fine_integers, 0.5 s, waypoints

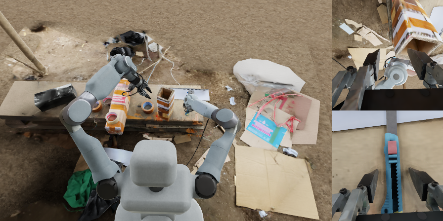R 688 -207 12, 40 -4 -91, -9 -100 0, 50. L 552 75 360, -3 -47 -88, 100 -7 0, 44. Camera -156 -46 1346, 52 1 -86, 3 -100 0
68773,-20672,1212,30506,-1439,6441,5007,55186,7536,36040,20188,18835,-5020,4421

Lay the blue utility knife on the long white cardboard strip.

62681,-23437,10223,30503,-1445,6475,5046,55172,7534,36043,20208,18834,-5015,4530
